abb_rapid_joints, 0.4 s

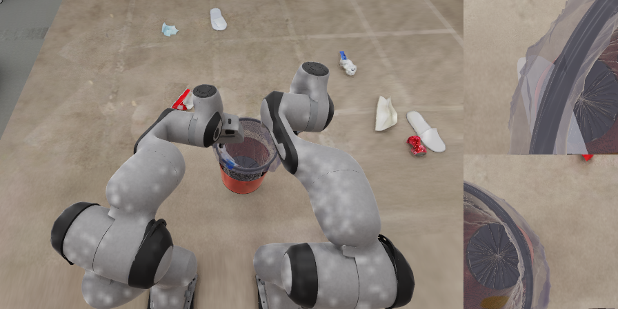R joints 1 -28 -2 -134 3 107 44, 411 -206 438, 2 7 -100, -1 -100 -7, 47. L joints -10 -18 -10 -139 -10 122 32, 411 37 348, -1 -10 -100, -4 -99 10, 9. Camera -140 -13 1188, 52 0 -85, 1 -100 1
T_ROB_R: MoveAbsJ [1.0,-27.5,-1.7,-133.8,3.2,107.3,44.2], vmax, fine, tool0;
T_ROB_R: g_MoveTo 46.9;
T_ROB_L: MoveAbsJ [-10.3,-18.1,-10.2,-138.8,-9.9,122.0,32.2], vmax, fine, tool0;
T_ROB_L: g_MoveTo 9.4;

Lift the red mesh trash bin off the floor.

T_ROB_R: MoveAbsJ [1.5,-24.7,-2.5,-131.6,4.8,106.6,42.6], vmax, fine, tool0;
T_ROB_R: g_MoveTo 46.4;
T_ROB_L: MoveAbsJ [-10.3,-16.0,-11.3,-136.8,-9.6,122.6,28.7], vmax, fine, tool0;
T_ROB_L: g_MoveTo 0.0;
